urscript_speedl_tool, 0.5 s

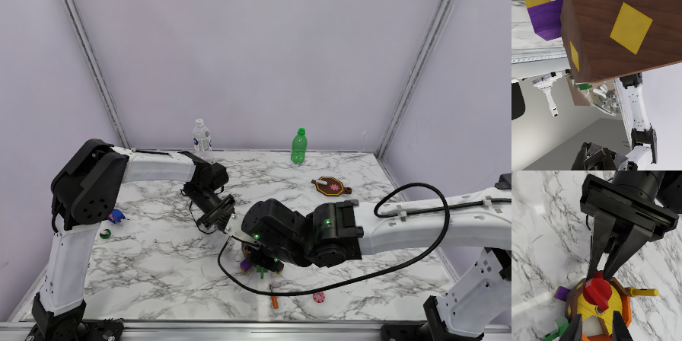R -5 478 334, -46 67 58, 37 -45 81, 20. L -34 525 376, 72 32 -61, 69 -25 68, 13. Camera 659, 1 64 77, 100 -1 0

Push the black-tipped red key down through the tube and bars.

speedl(in_tool([0.000, 0.000, 0.019, 0.00, 0.00, 0.01]), a=5) # right
rq_move(203) # right
speedl(in_tool([0.000, 0.000, 0.000, 0.00, 0.01, 0.01]), a=5) # left
rq_move(255) # left
